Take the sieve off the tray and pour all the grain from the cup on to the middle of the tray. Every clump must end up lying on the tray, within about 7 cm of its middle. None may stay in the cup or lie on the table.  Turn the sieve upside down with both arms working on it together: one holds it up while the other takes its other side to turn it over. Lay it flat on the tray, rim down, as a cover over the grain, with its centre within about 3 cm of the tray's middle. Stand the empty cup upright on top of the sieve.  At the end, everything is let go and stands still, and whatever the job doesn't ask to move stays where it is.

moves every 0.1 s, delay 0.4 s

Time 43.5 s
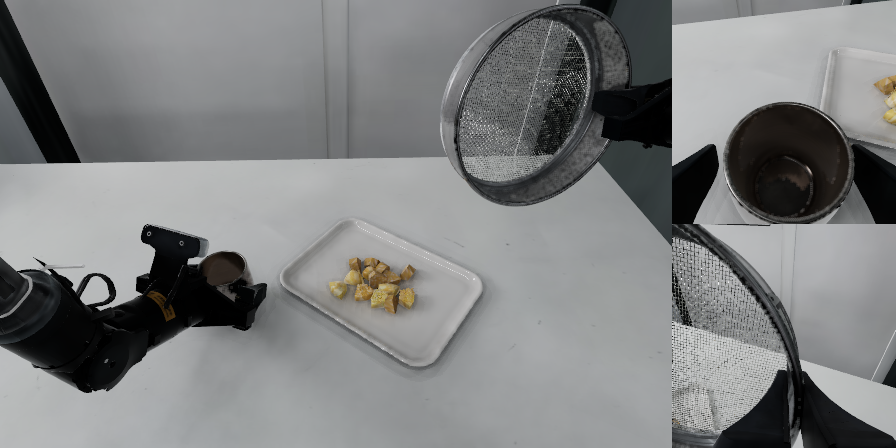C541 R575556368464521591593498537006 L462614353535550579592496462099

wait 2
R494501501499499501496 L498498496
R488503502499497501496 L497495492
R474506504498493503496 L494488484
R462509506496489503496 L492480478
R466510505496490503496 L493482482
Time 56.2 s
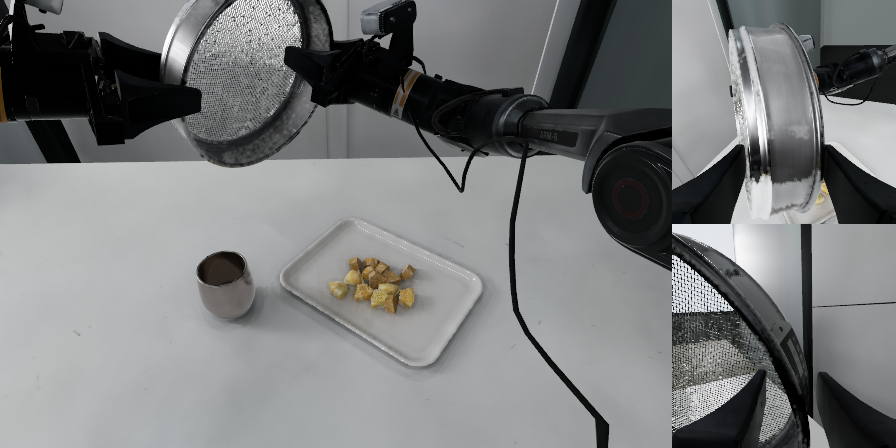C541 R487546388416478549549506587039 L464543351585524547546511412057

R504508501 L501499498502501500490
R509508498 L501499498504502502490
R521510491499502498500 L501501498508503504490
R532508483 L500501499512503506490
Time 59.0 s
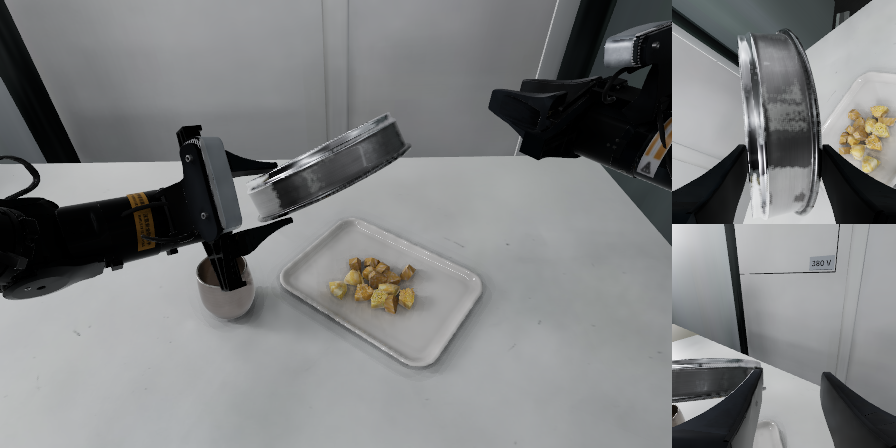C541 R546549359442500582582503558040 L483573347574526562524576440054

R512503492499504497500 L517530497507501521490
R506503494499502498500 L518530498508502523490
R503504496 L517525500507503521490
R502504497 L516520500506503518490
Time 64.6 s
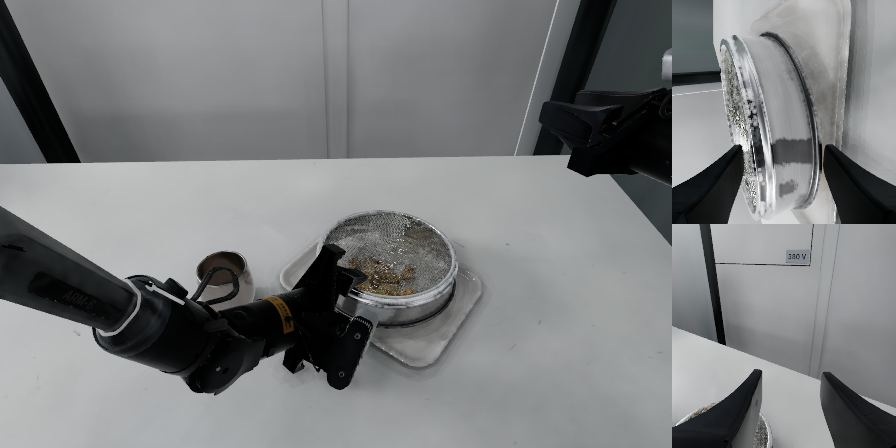C541 R556550354451503587587499549040 L502611343558549566467587464062

L507493508490500508509
L507493508489500509513
L507493507489500510509
L502492502493500507507
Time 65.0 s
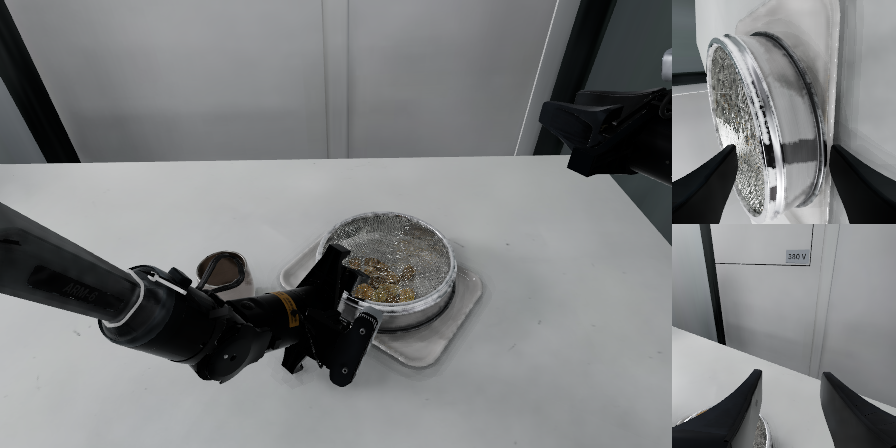C541 R556550354451503587587499549040 L503613344554558561461581457074

L497491497496501504500
L489488490498500501508
L484484485499498499507
L476483481498495497508
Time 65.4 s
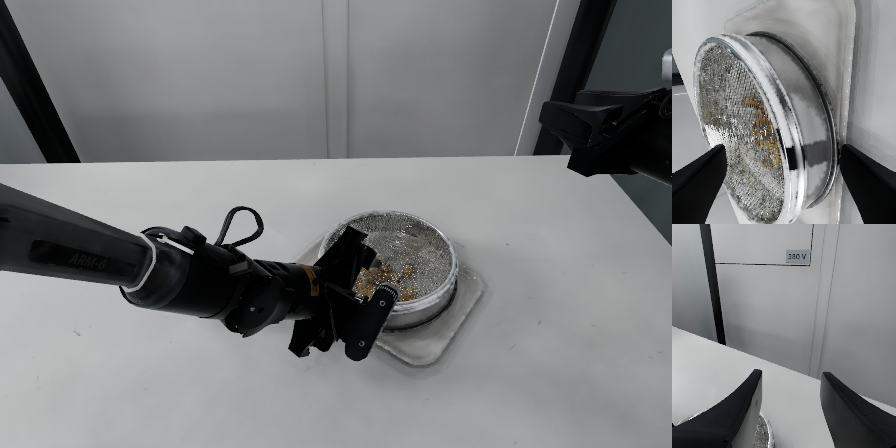C541 R556550354451503587587499549040 L505611346547569554454572448087

L471483481498491494505
L468484485497487489500
L467484489497484486500
L467486492496482484500
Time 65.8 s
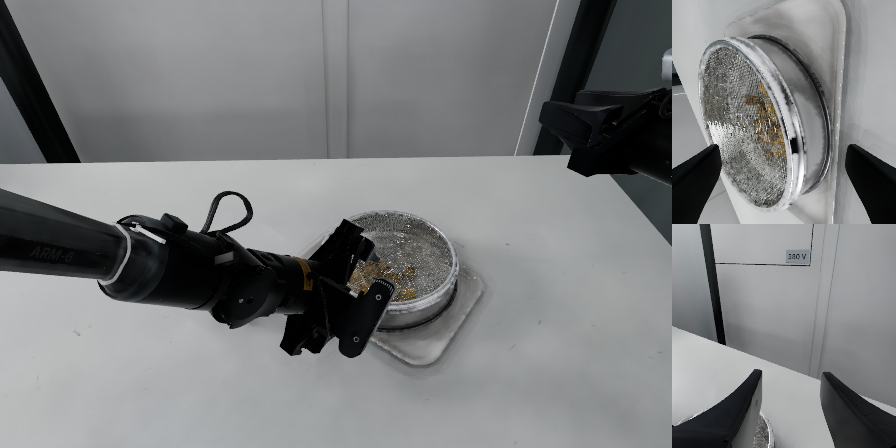C541 R556550354451503587587499549040 L501607341547570554455572447097

L469487493497482483500
L470489494496482482500
L470490495496482482500
L471491496496482481500
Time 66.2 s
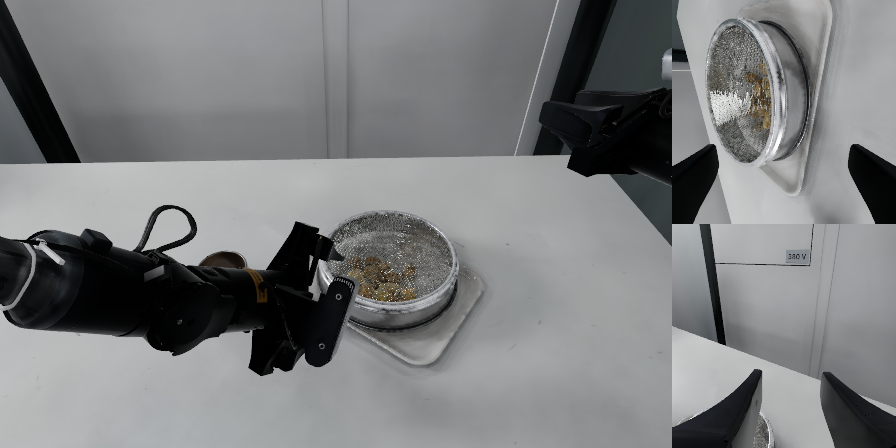C541 R556550354451503587587499549040 L491603336547566559473574439099

L472493497496483481500
L474494498495483481500
L475495498495483481500
L476496499496484481500
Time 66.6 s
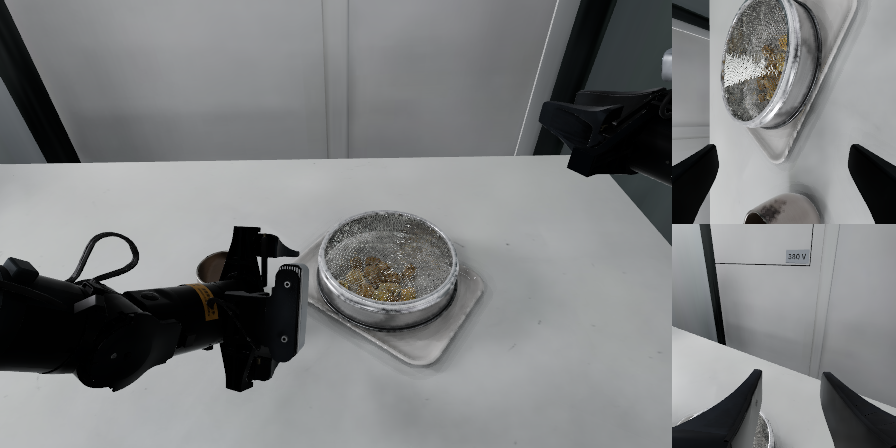C541 R556550354451503587587499549040 L482600333546559566501574433099

L477498500496484481500
L478499502495484480500
L479500502495485480500
L480502503495485480500
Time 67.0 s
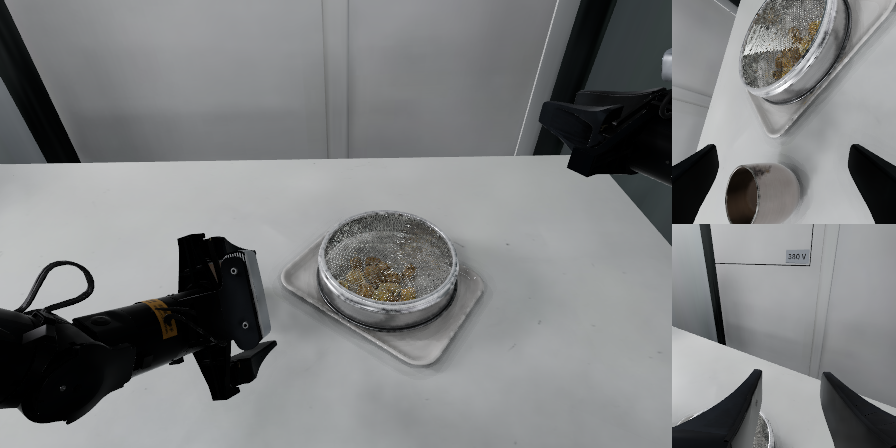C541 R556550354451503587587499549040 L474599332544554571529567431099

L481505503494486481500
L483509505494486481500
L484511506493487481500
L485512507493487480500
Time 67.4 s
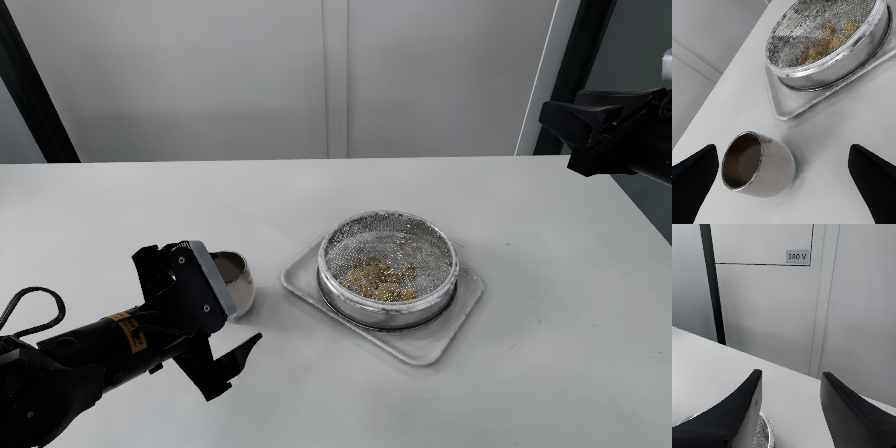C541 R556550354451503587587499549040 L467599333542548577556553437099

L486512508493487480500
L489513508494488481500
L491512508495490483500
L493511507495492486500
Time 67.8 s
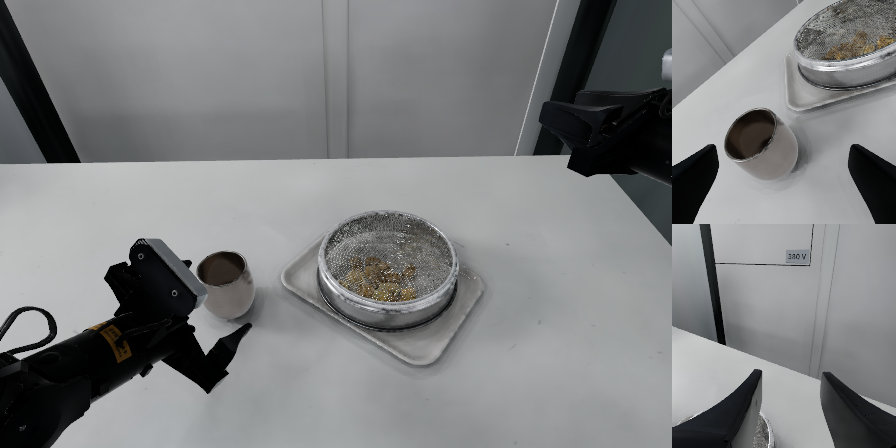C541 R556550354451503587587499549040 L462602335538545581576535445099

L494509506496494488500
L496508505497495490500
L497507506497496491500
L498506506498497492500
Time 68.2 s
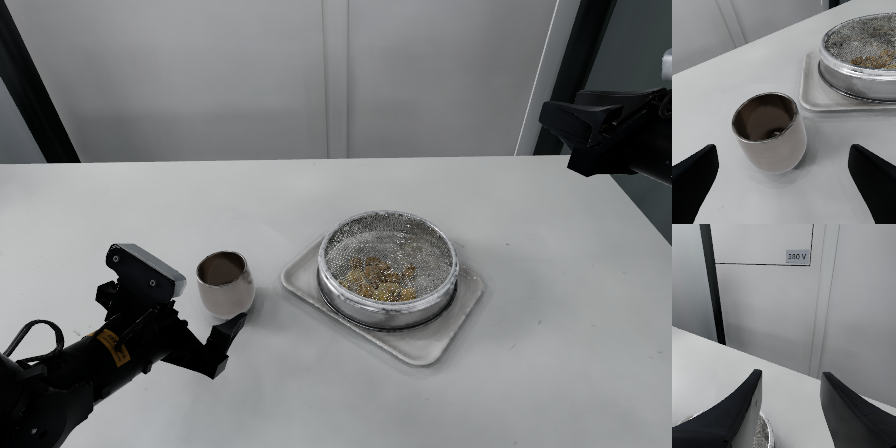C541 R556550354451503587587499549040 L459605338536543583588516454099

L498505506498497493500
L500504507499497494500
L501502506500498496500
L501500504
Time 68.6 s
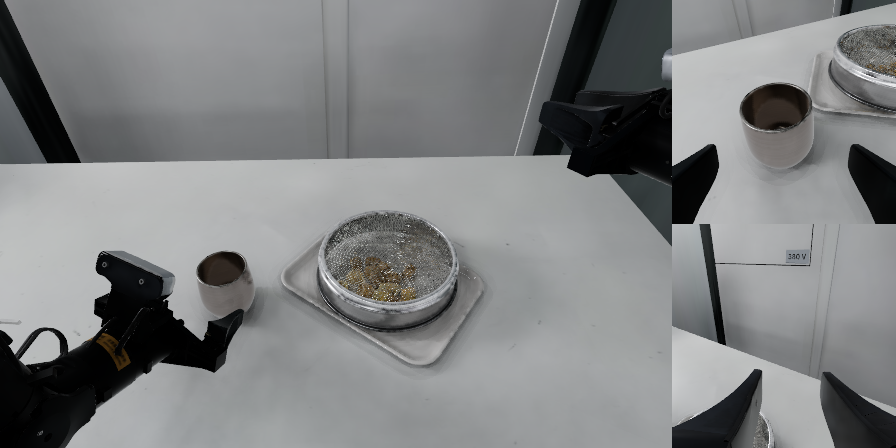C541 R556550354451503587587499549040 L457608339535543583591505459099

L501499503
L501500503
L501500503
L501500503
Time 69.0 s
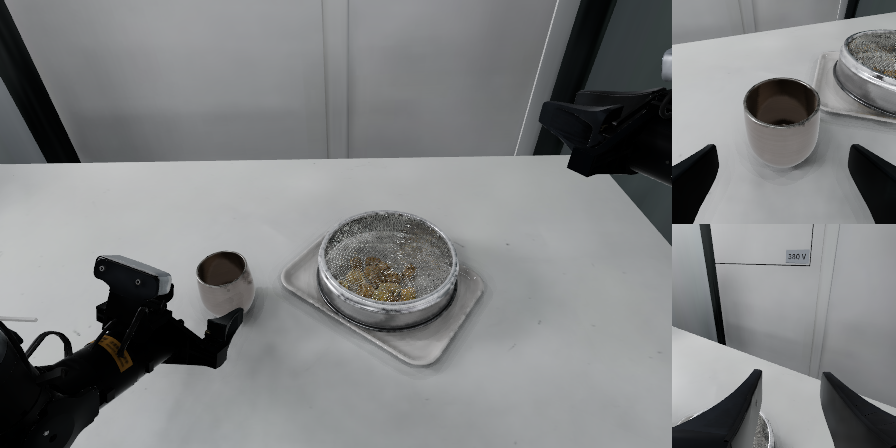C541 R556550354451503587587499549040 L457609339535542584592500461099

L501500502
hold
hold
hold
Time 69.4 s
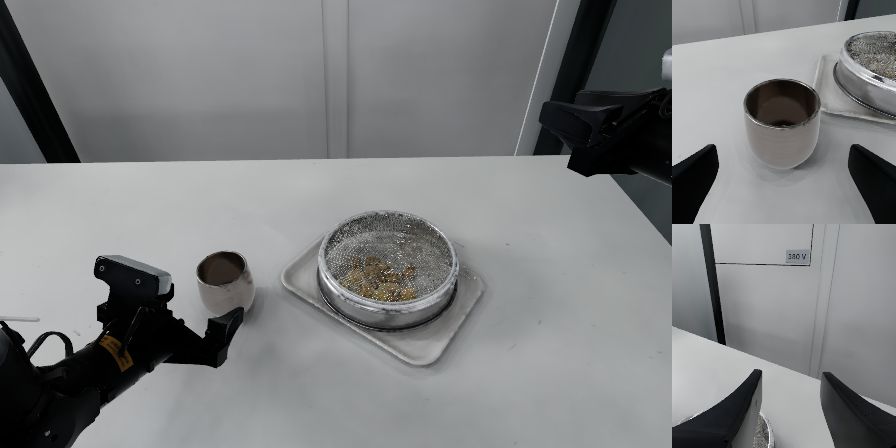C541 R556550354451503587587499549040 L457609340535541584592500461099

hold
L501501502
L501502505
L504505510
L505508514
L506510518
L506511517
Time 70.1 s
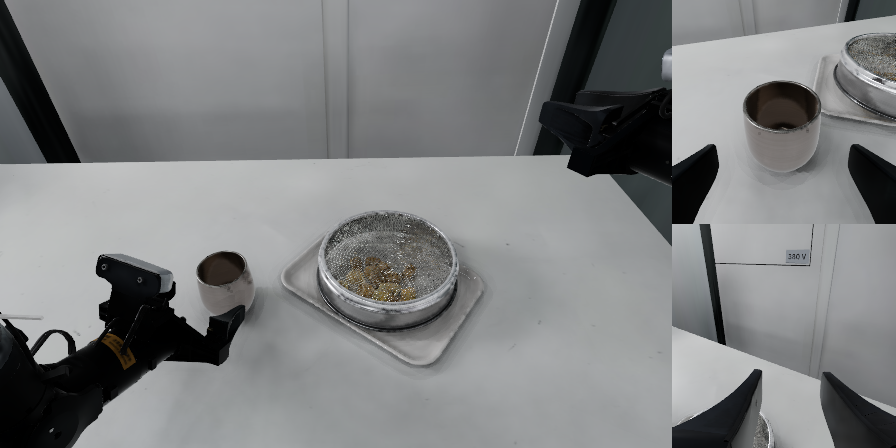C541 R556550354451503587587499549040 L458609341535541584592500461099

L506510515
L503508509
L502507507
L502506506
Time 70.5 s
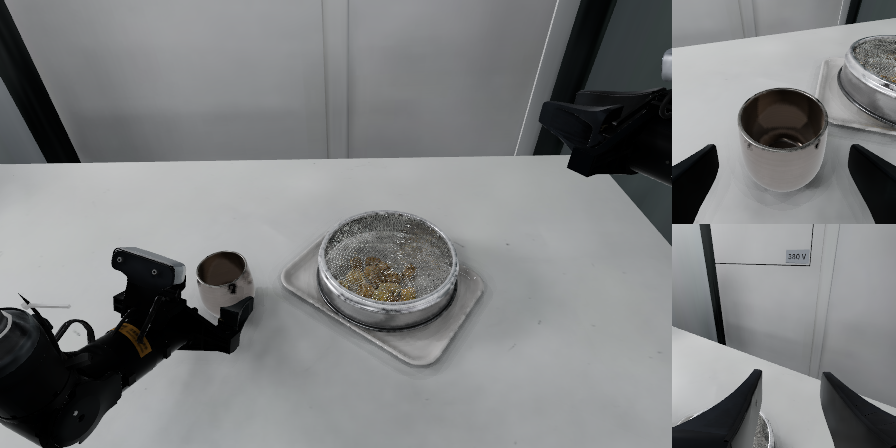C541 R556550354451503587587499549040 L460611347535540585592500462099

L502506507
L502506506
L502506505
L502506505
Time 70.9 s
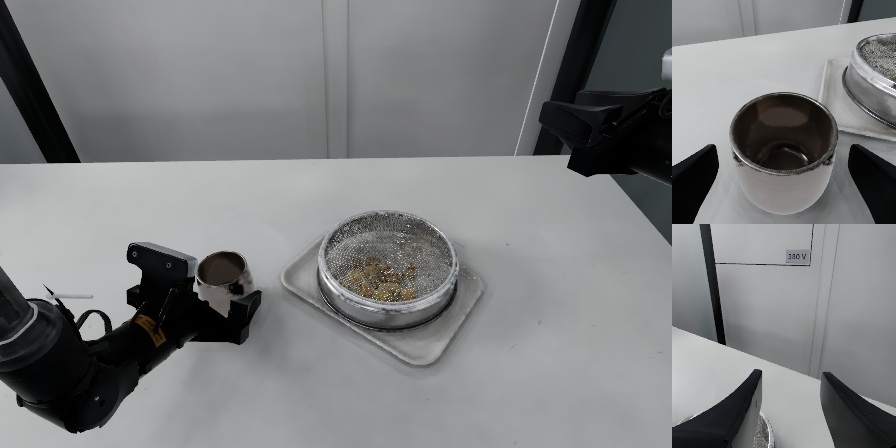C541 R556550354451503587587499549040 L461613350535540585592500462099

L502506505
L501505503498501501460
L500504501498501501460
L500503499498501501471
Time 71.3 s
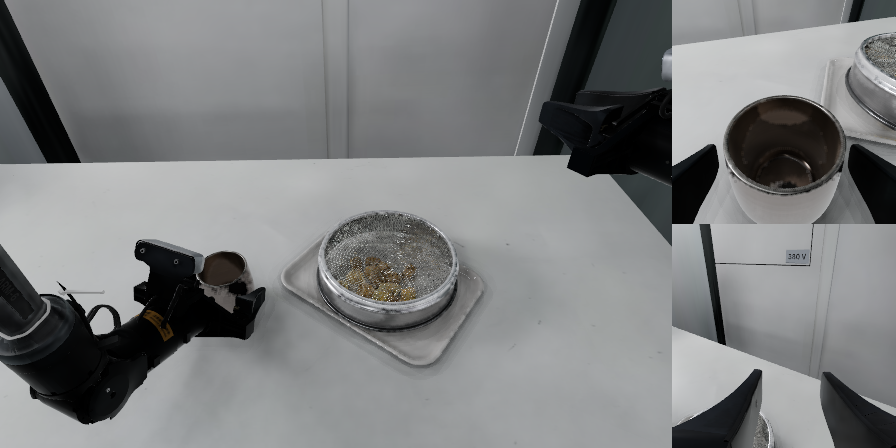C541 R556550354451503587587499549040 L462614352535540585592499462099

L500503499499500500483
L500503499499500500482
L500503499499500500482
L500502499
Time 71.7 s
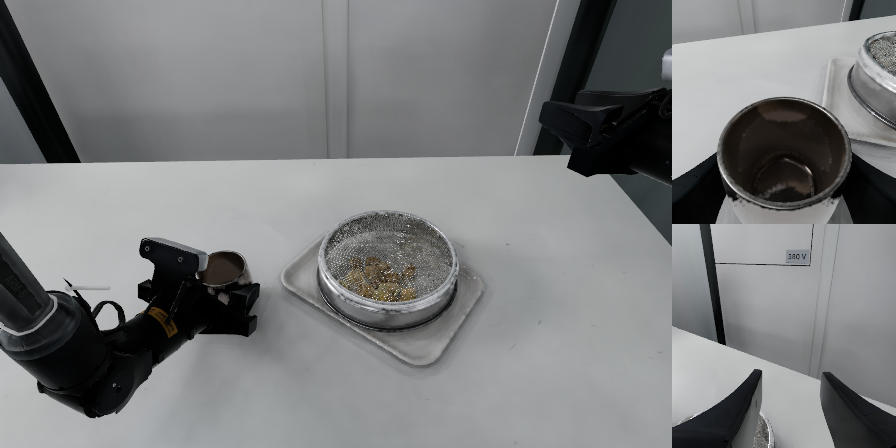C541 R556550354451503587587499549040 L462615353535540584592499462074

L500502499
L500502499
L500502499
L500502499
hold
L500502499
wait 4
L500495499
L500489499
L504476500499501500490
L509462501501502500490
L523450504503505499490
L536443509506508498490
L544449511507509498490
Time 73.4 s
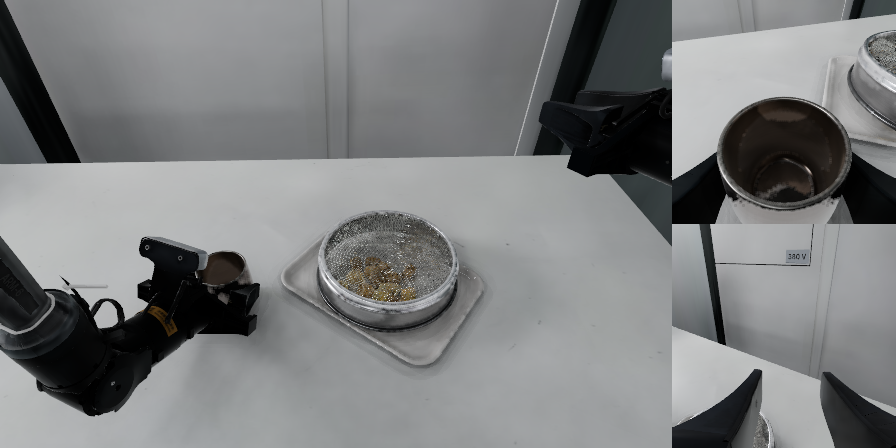C541 R556550354451503587587499549040 L462615353535544583592499462074

L546458510507509498490
L545464509506509498490
L532470507506507498490
L532471508506506498490
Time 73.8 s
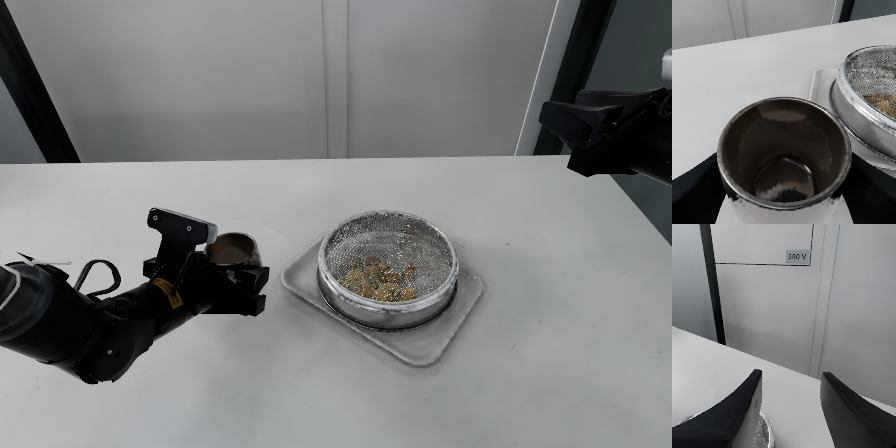C541 R556550354451503587587499549040 L471604354540545580590498456074

L537471509506507498490
L544471510505508498490
L534476508505506498490
L534479507504505498490
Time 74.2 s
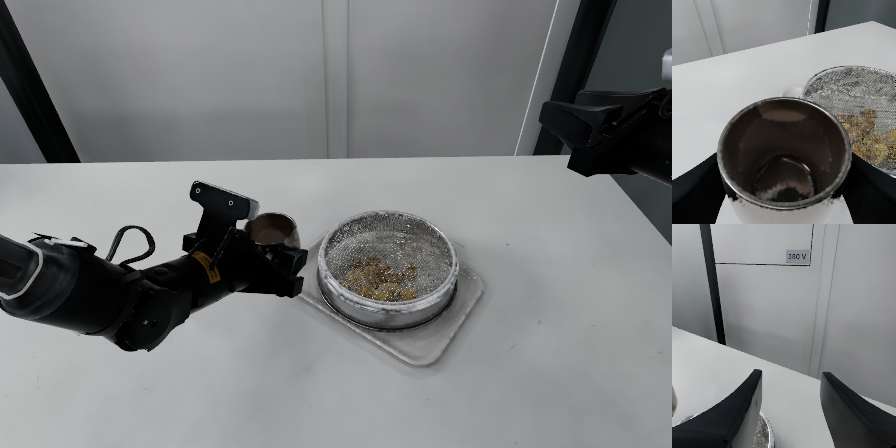C541 R556550354451503587587499549040 L482599355546545577586498449074

L538480508504506498490
L545479509503507498490
L534479507504505498490
L534481507504505498490
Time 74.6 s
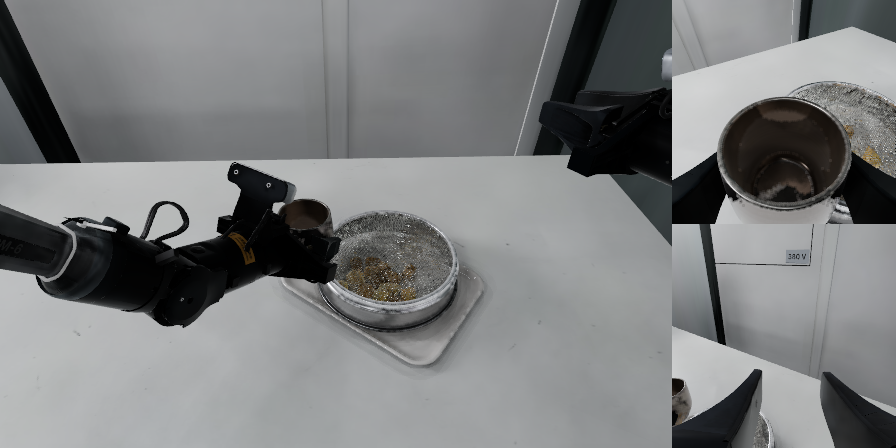C541 R556550354451503587587499549040 L493596357551545573582498443074

L536483508504505498490
L538484508503506499490
L530483506504504498490
L524485505504503498490
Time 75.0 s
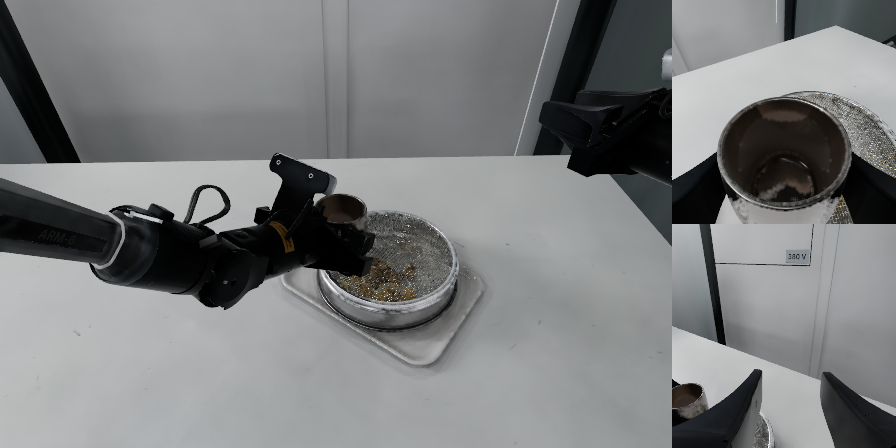C541 R556550354451503587587499549040 L505596359555546569579498439074

L521487505504503497490
L520488505504503497490
L517487505504502497490
L513483503505502497490
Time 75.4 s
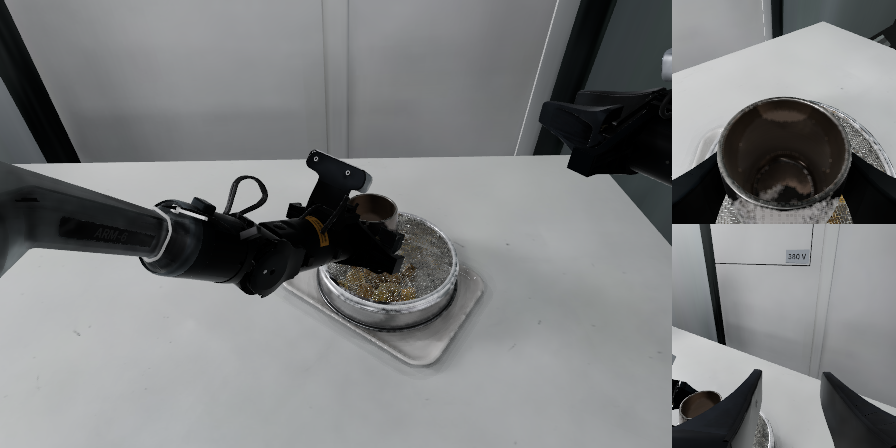C541 R556550354451503587587499549040 L514598360558548566576498435074

L509486502504501498490
L507489502504501498490
L507492502504501498490
L506494501504501498490
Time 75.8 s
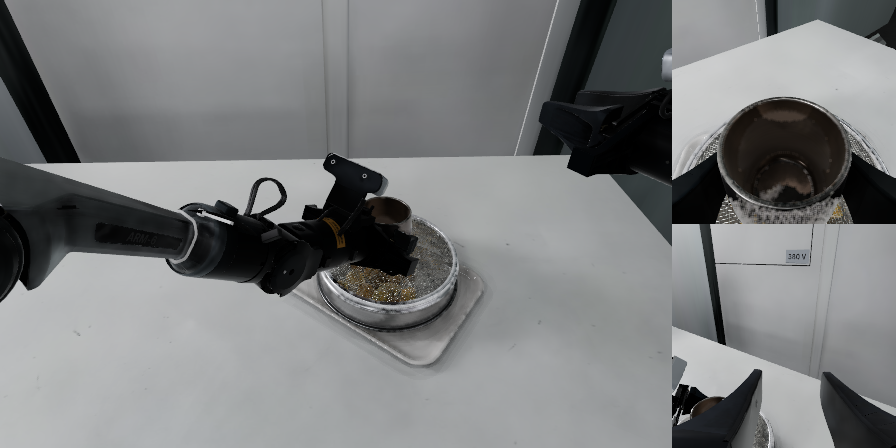C541 R556550354451503587587499549040 L518599361559548565575498434074

L505495501504501498490
L504497500503501498490
L503497500
L503497499
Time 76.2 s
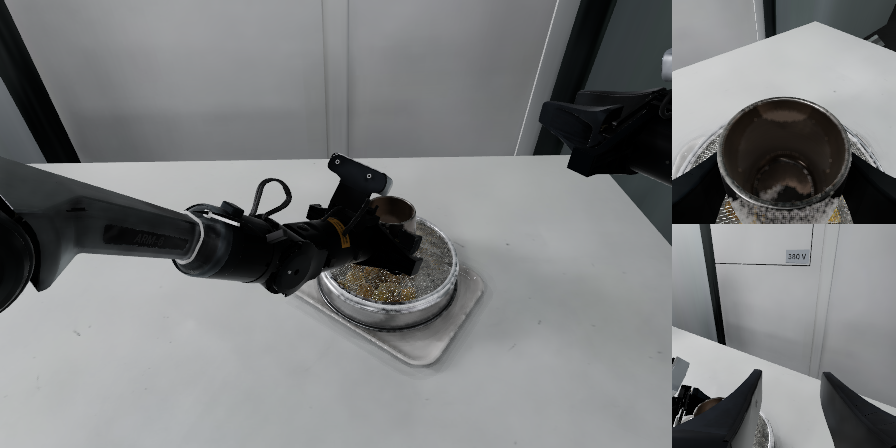C541 R556550354451503587587499549040 L519599362560547565574498433074

L502497499
L502497499
L502497499
L502497499
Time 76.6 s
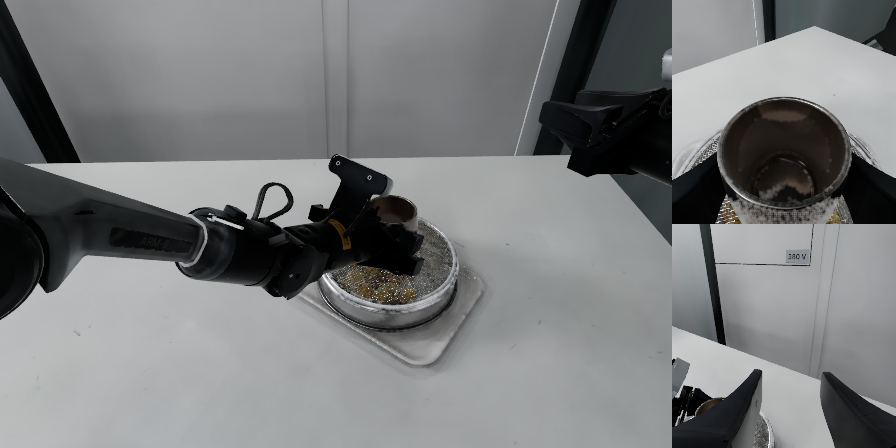C541 R556550354451503587587499549040 L520599362560545566574498433074

L502497499
L502497499
L501497499
L501498499
L501498499
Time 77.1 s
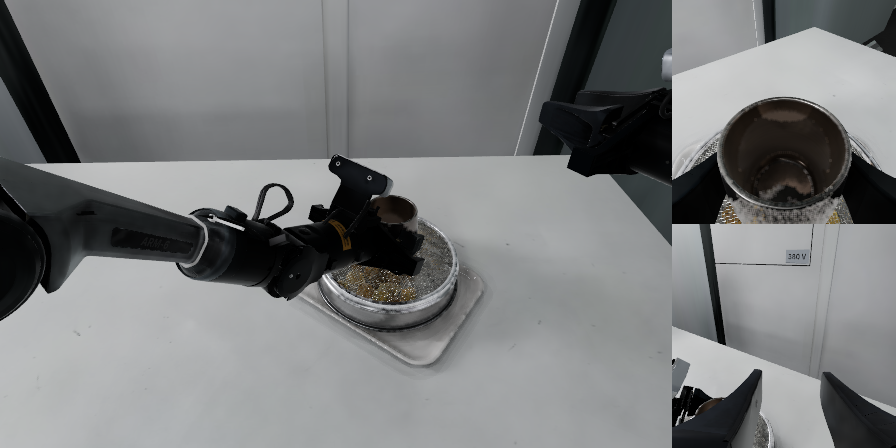C541 R556550354451503587587499549040 L520599362561545566574498433074

L501498500
L500498500
L500498500
L500498500
L499498501
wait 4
L500499500500500500527
L500499500500500500527
L500499500501500500519
hold
hold
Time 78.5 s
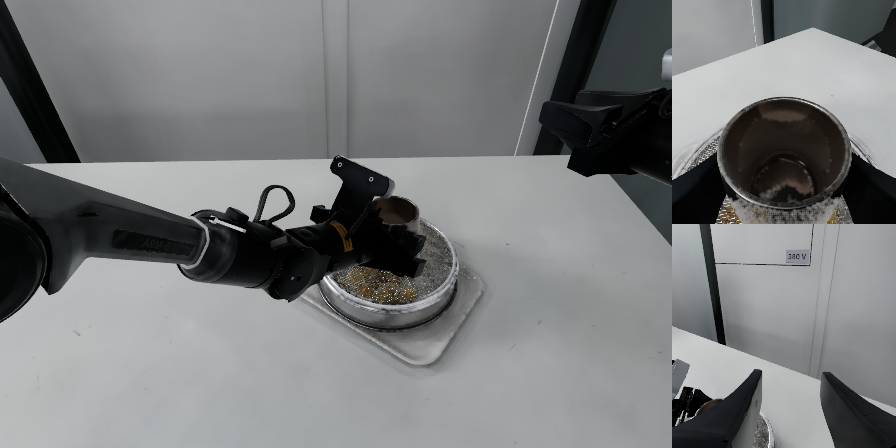C541 R556550354451503587587499549040 L520599362561545566574498433080

L500498501
L500498501
L498497497
L495495494
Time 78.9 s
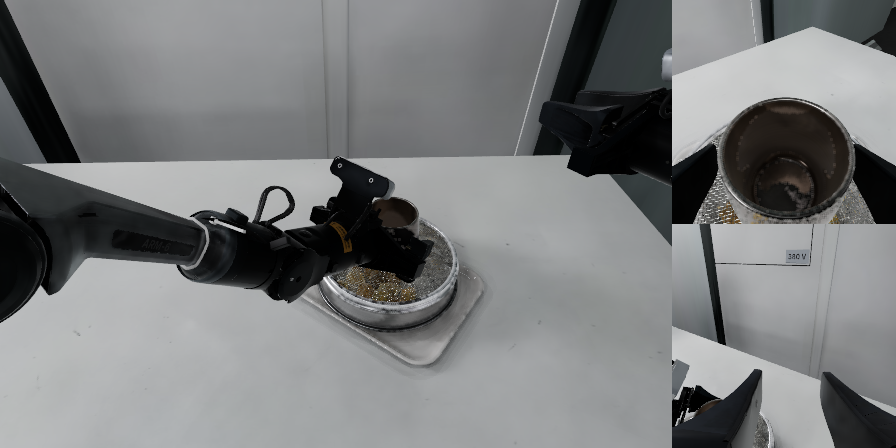C541 R556550354451503587587499549040 L520600362561545566574499432099

L488489487
L483484481
L479474477
L477467475
L480462479
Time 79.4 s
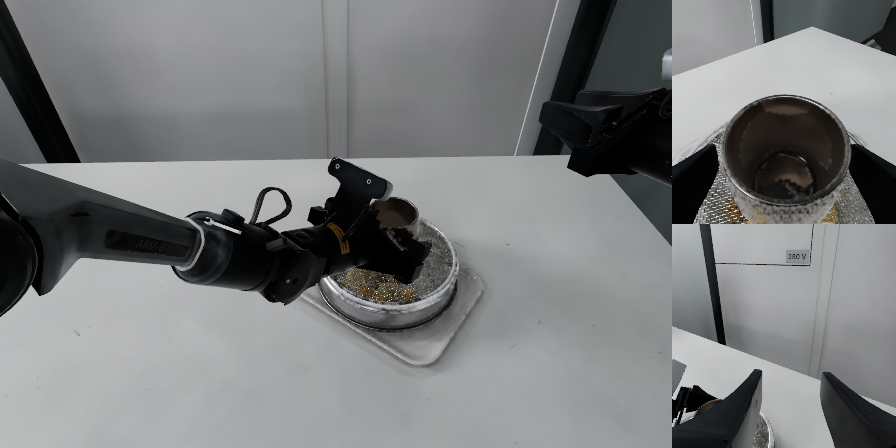C541 R556550354451503587587499549040 L518599360561545566574499432099

L483462482
L488473487
L491483491
L494494495497499502500
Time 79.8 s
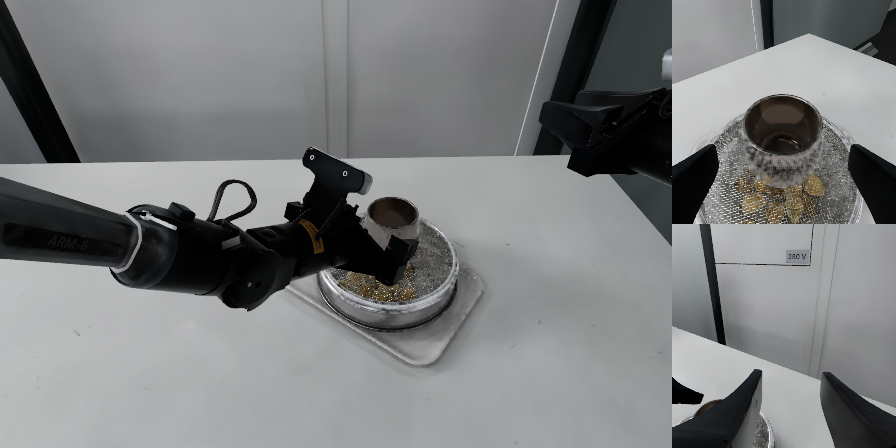C541 R556550354451503587587499549040 L512588352562543566573499432099

L496501498497499502500
L497504499
L498503500
L498502500
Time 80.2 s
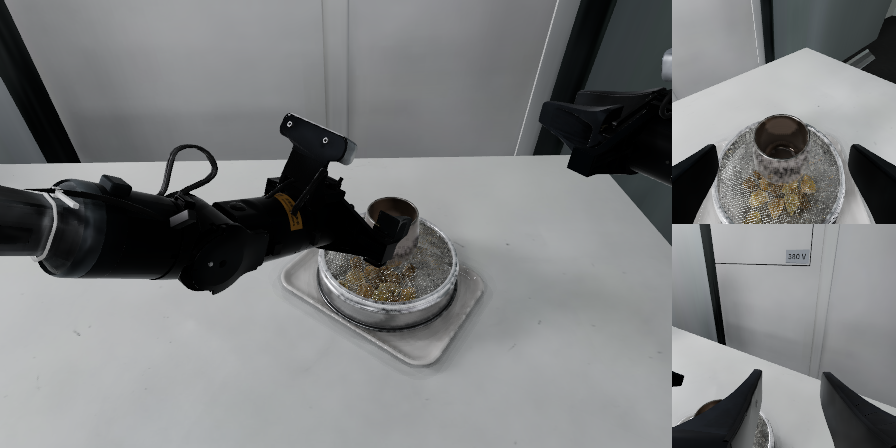C541 R556550354451503587587499549040 L509578349562542566573499432099

L498502500
L498502500
L499501500
hold
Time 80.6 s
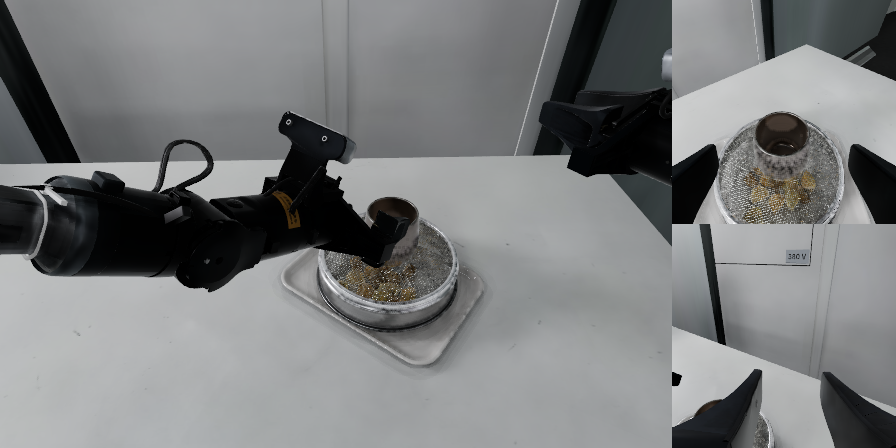C541 R556550354451503587587499549040 L509579348561543566574499432099

hold
hold
hold
hold
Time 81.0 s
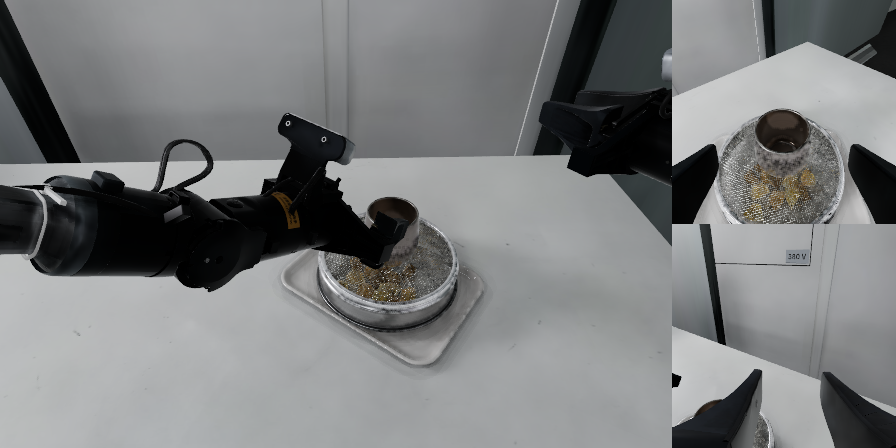C541 R556550354451503587587499549040 L508579348561544566574499433099

hold
hold
hold
hold
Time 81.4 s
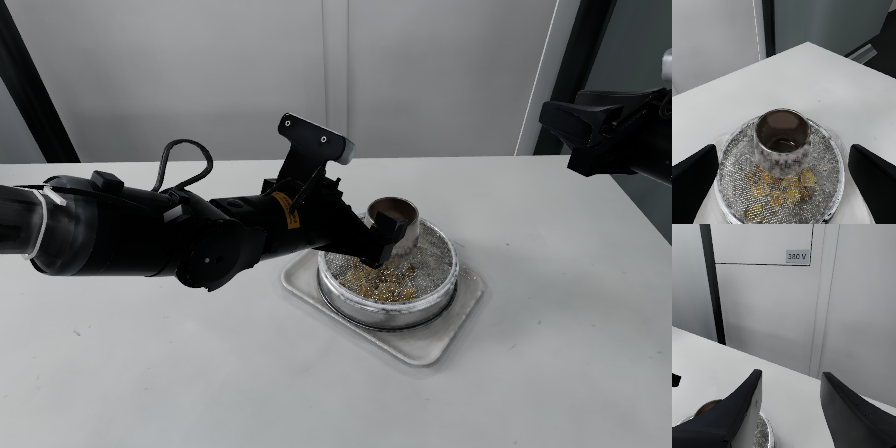C541 R556550354451503587587499549040 L508579348561544566574499433099

hold
hold
hold
hold
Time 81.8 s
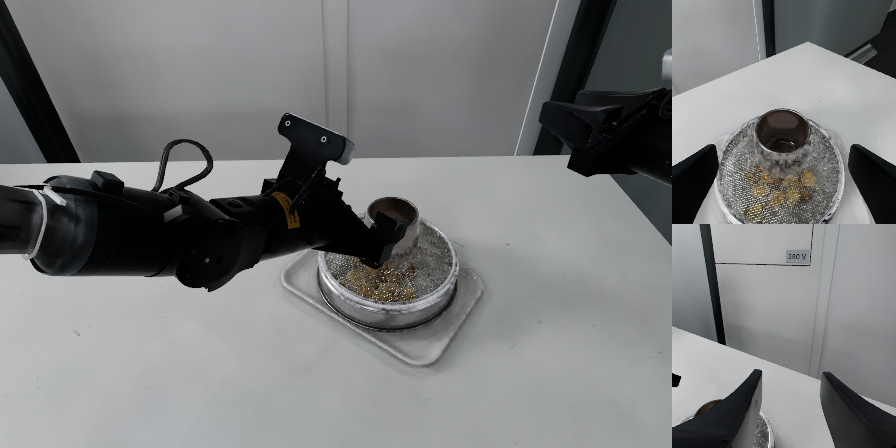C541 R556550354451503587587499549040 L508579348561544566574499433099

done
